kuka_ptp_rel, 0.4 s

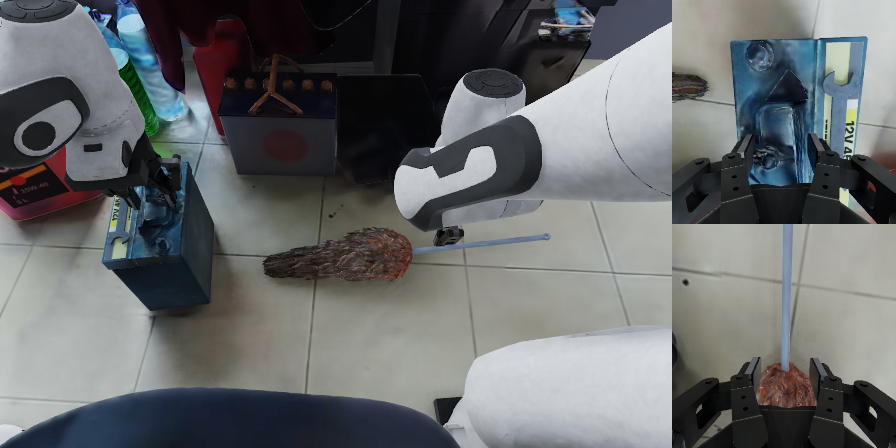R joints 4 -17 5 -168 3 151 51, 332 -352 130, 0 0 -100, -100 0 0, 45. L joints -34 -10 -3 -143 0 132 96, 360 128 229, 0 1 -100, -4 100 1, 46. Camera -74 -137 812, 53 -4 -85, -7 -100 0

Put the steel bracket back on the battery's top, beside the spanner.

R: GRIP(45.1)
L: PTP_REL {A1 0.15, A2 -0.02, A3 -0.19, A4 0.04, A5 -0.07, A6 -0.04, A7 -0.01}
L: GRIP(5.7)
